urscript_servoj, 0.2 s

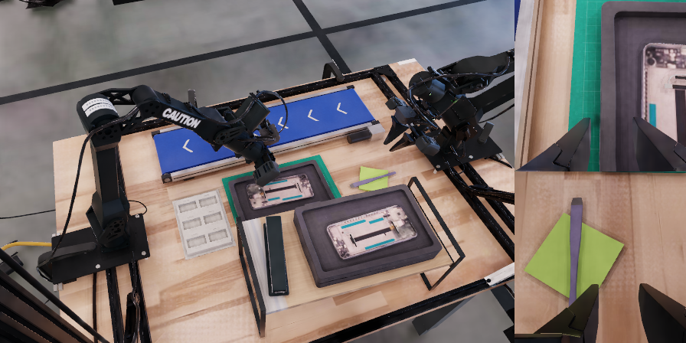R joints -5 33 19 -41 -2 -4, 12 -273 94, 1 57 -82, 100 0 1, 22. L joints 15 104 55 -5 9 12, 76 35 68, -1 -61 -79, -100 2 0, 23. Camera -526 279 894, 57 -19 -80, -32 -95 0
servoj([-0.0881, 0.5834, 0.3378, -0.7149, -0.0421, -0.0779]) # right
rq_move(184) # right
servoj([0.2567, 1.8071, 0.9596, -0.0788, 0.1517, 0.2115]) # left
rq_move(183) # left

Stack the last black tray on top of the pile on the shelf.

rq_move(180) # right
servoj([0.2551, 1.8189, 0.9563, -0.0660, 0.1481, 0.2116]) # left
rq_move(179) # left
